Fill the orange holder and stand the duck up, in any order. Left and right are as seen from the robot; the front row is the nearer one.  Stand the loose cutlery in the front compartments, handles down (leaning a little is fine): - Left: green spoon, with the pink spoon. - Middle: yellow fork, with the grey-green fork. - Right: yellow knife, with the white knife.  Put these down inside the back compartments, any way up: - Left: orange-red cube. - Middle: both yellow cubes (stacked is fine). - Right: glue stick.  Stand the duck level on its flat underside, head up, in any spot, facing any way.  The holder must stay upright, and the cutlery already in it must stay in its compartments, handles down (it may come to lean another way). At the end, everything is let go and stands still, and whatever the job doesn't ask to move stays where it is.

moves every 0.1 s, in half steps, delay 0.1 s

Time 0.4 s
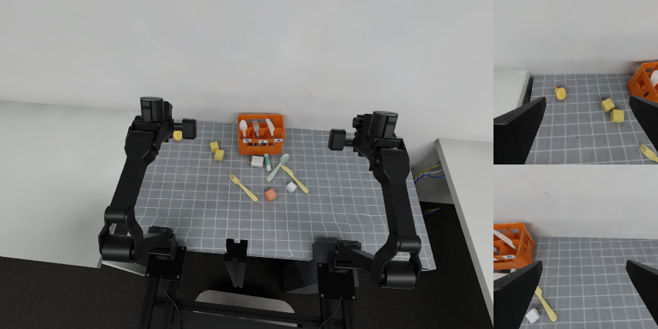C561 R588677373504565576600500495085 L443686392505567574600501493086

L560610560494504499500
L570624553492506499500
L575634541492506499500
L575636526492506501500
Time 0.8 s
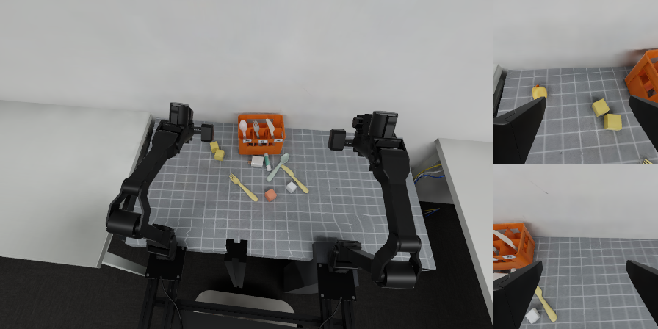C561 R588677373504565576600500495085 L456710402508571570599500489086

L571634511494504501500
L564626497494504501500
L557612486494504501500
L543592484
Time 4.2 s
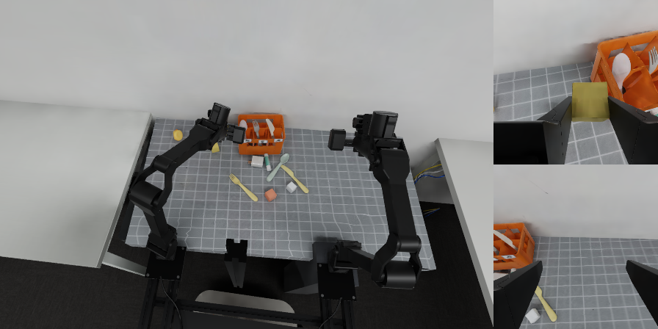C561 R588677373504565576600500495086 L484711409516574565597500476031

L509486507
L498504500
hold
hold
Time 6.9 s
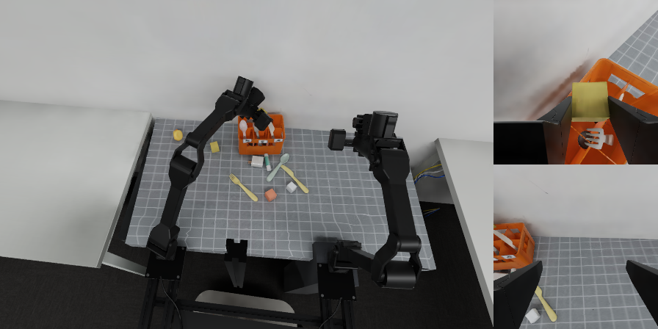C561 R588677373504565576600500495086 L519714427552572545565501424031

L500530500
L500528500
L500532500
L500530500
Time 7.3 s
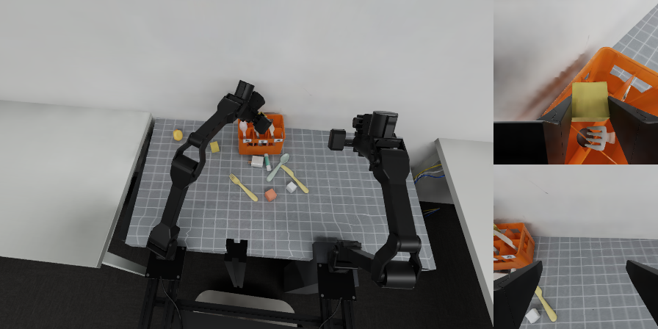C561 R588677373504565576600500495086 L520720427551574544564501423031

L500530502
L500522502
L500514500
L498508500
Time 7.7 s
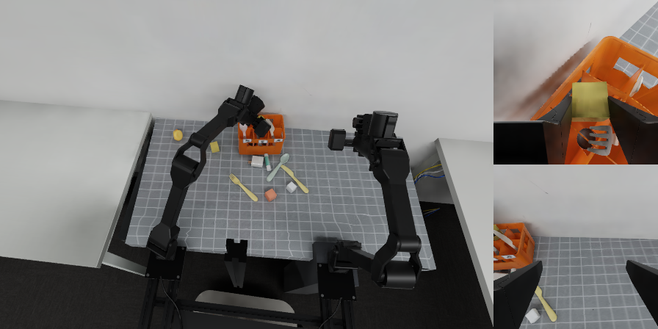C561 R588677373504565576600500495086 L520725427551574544564501423031

L500504500500500500514
L500502500500500498513
L500500500500500498508
hold
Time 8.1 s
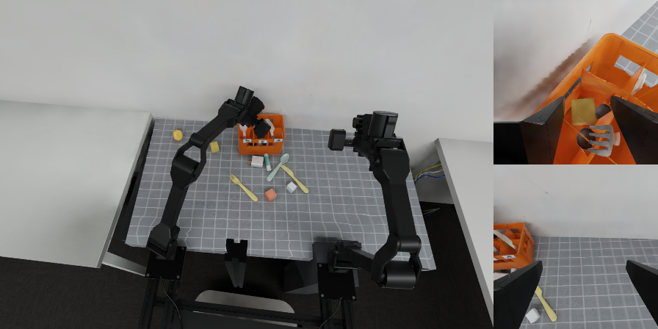C561 R588677373504565576600500495086 L520725427552574544564501423042

hold
hold
hold
L498472500506498497500
L498448500510500495500
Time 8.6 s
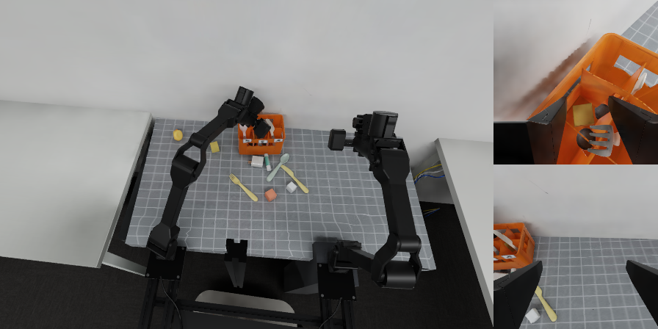C561 R588677373504565576600500495086 L520724427552573544564501423042

L500424500513500493522
L500416498513500491522
L498448500510500495510
L500482500
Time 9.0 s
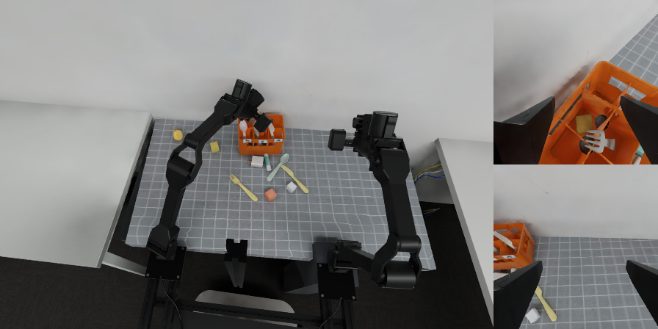C561 R588677373504565576600500495086 L520709427556566551564504424065

hold
hold
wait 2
L494502499498496500500
L477506494492488499500
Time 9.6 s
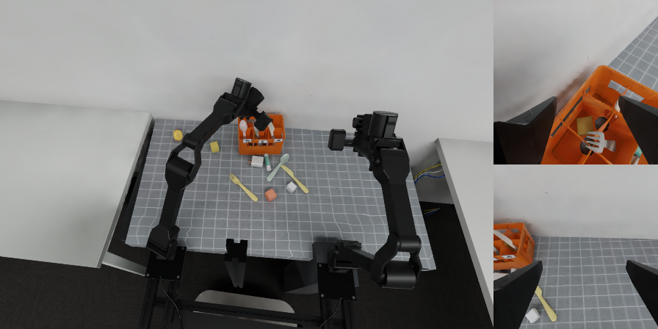C561 R588677373504565576600500495086 L519710427555567550565504424063

L453510489488476499500
L430516483484464500500
L413524475480454500500
L400528464480448500500
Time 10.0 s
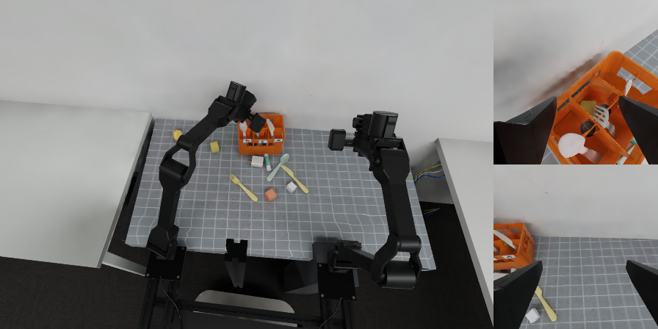C561 R588677373504565576600500495086 L507713423543572554580497440063

L391528455482444498500
L388534447484444498500
L391534441486446499500
L402534442488450499500
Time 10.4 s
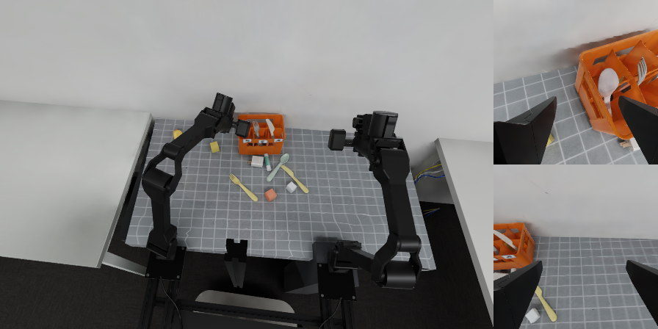C561 R588677373504565576600500495086 L481720411519579558598492479063

L416528446492458499500
L435522458494468501500
L461512472496480500500
L485504489500492500500
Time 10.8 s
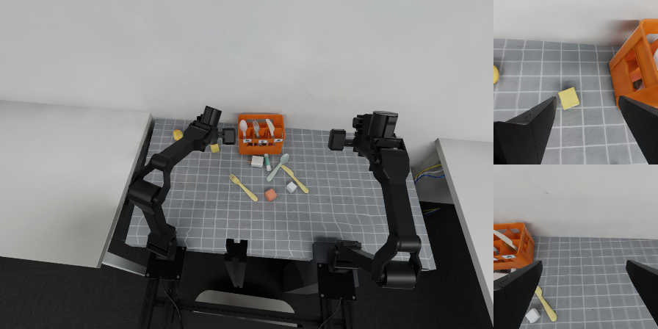C561 R588677373504565576600500495086 L470724404507581558600492499063

L496498498
hold
hold
hold
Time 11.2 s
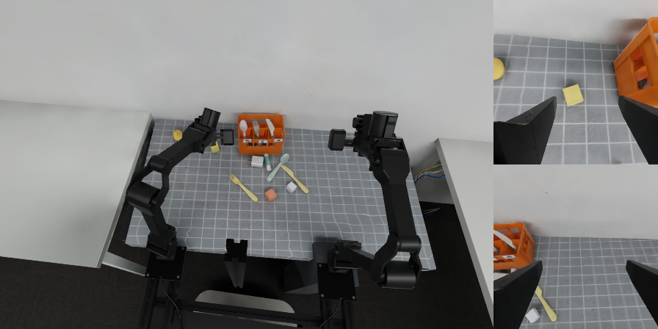C561 R588677373504565576600500495086 L470724404507581558600492499063

L500504504502498500500
L499520512506496501500
L498544522511492505500
L497560526513490509500
L496566524515488509500
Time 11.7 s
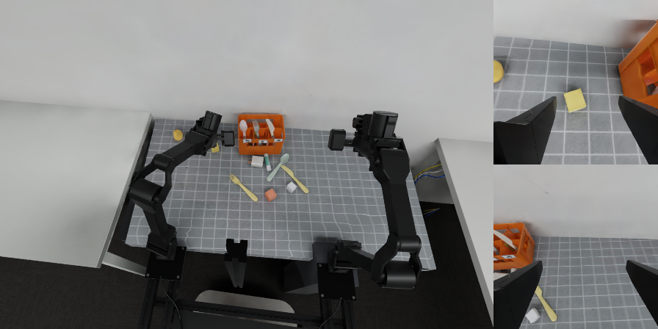C561 R588677373504565576600500495086 L469731407502577563600495503063

L494564521517488508500
L491558515517488506500
L491546507513492505500
L494530503508494503500
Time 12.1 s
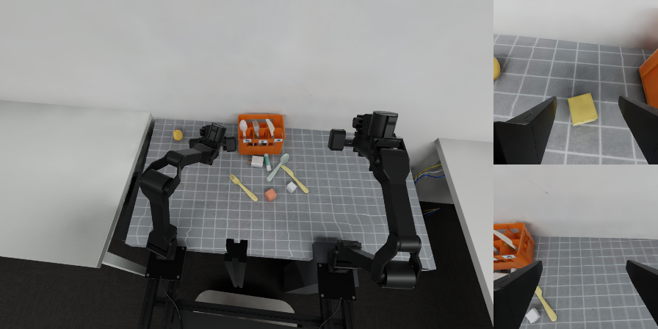C561 R588677373504565576600500495086 L468742410493570571600500510063

L498512500
hold
hold
hold
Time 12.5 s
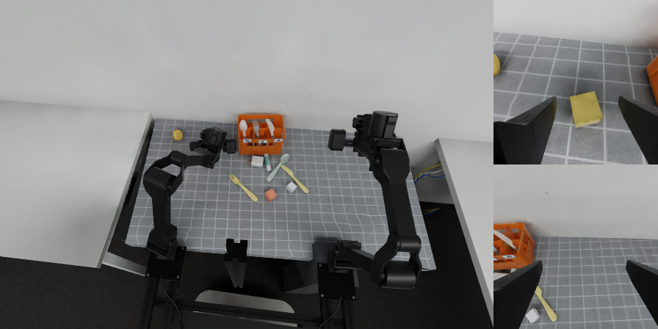C561 R588677373504565576600500495086 L467743410492568572599501511063

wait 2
L502512500
L500524500
L500532500
L500532500
L500520500
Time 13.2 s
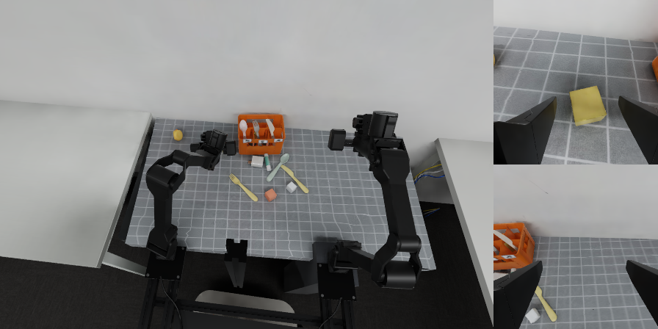C561 R588677373504565576600500495086 L467748410492569572599501511063

L500510500500498500487
L500508500500498500487
L502504500500500500473
L500502500500502500482
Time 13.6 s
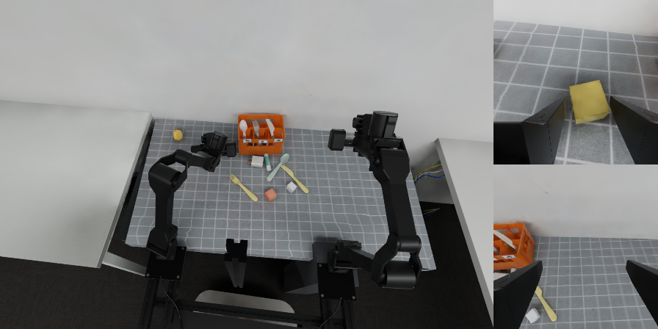C561 R588677373504565576600500495086 L467750410491569572599501512041

L500500502500500500487
hold
hold
hold
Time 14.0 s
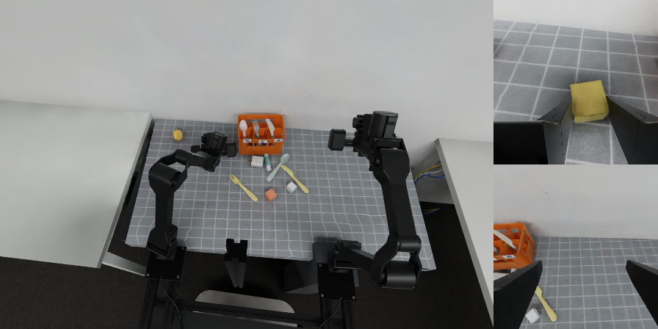C561 R588677373504565576600500495086 L467750410491569572599500511031

L504468504500504500507
L509434507
L524406518498512500500
L535398525496518500500
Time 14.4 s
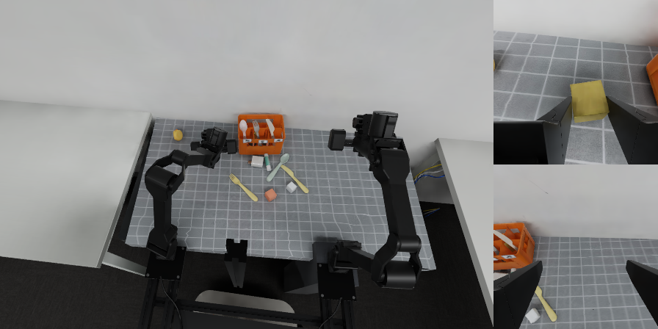C561 R588677373504565576600500495086 L470737412495570572600501506031

L543394526496522500500
L543396526496522500500
L541396526498522502500
L541394526498522502500
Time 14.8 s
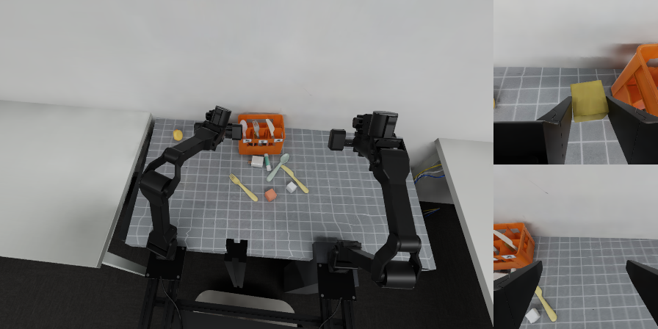C561 R588677373504565576600500495086 L478720418504572570600501493031

L542400522498522500500
L540404520496524500500
L523444512498514500500
L508482503
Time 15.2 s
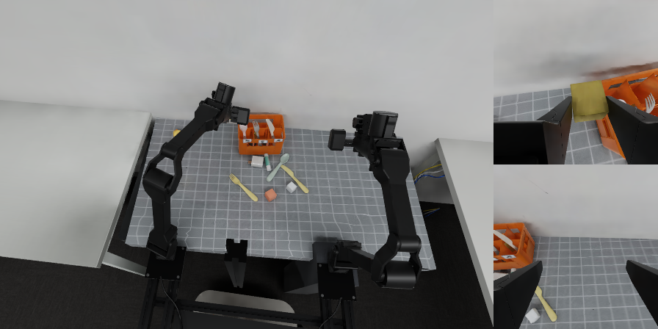C561 R588677373504565576600500495086 L486702422514573567598501478031

L500506500
hold
hold
hold
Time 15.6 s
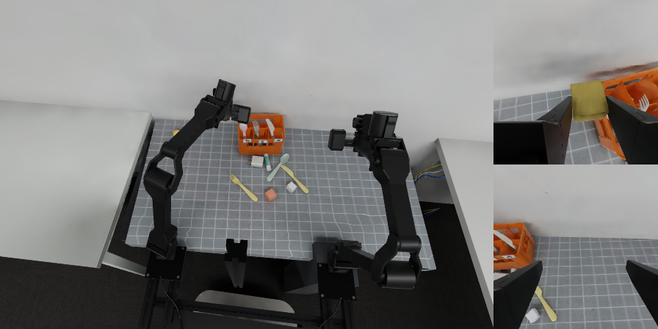C561 R588677373504565576600500495086 L486703422514573567598501479031

L508502503500506500500
L537506510498522500500
L568510519498542500500
L595514522500560500500
L607516519504570500500
